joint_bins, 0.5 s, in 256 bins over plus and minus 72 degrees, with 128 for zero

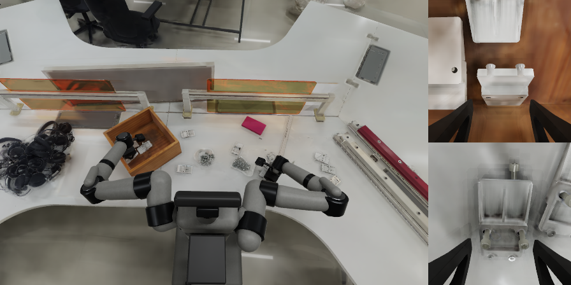R joints 14 101 -4 -140 33 53 -30, 290 -338 29, 1 0 -100, 84 -54 1, 61. L joints -20 72 -27 -103 -9 50 -68, 391 455 57, -6 7 -100, -77 -63 0, 57. Camera -163 -9 1229, 48 -1 -88, 2 -100 2

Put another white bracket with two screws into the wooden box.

131 123 131 128 122 130 124 175 128 128 128 128 128 128 128 164
